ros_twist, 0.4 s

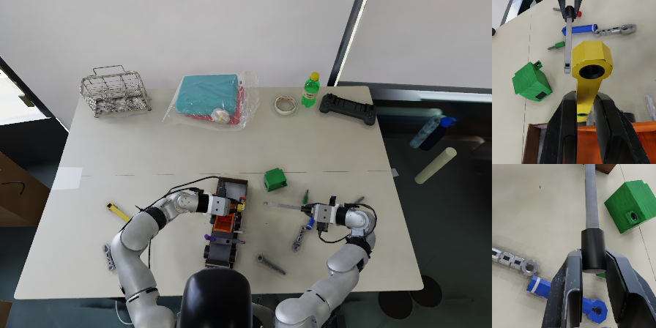R 330 -246 75, 40 72 -57, 89 -16 42, 18. L 328 -30 121, 6 -89 -46, -90 15 -41, 14. Camera -5 -37 995, 48 -2 -88, -3 -100 1

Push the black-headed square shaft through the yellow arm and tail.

right_twist: {linear: {x: 0.014, y: 0.056, z: -0.041}, angular: {x: 0.04, y: 0.01, z: 0.03}}
right_gripper: {position: 0.000}
left_twist: {linear: {x: 0.000, y: 0.002, z: -0.001}, angular: {x: 0.00, y: -0.01, z: 0.00}}
left_gripper: {position: 0.000}
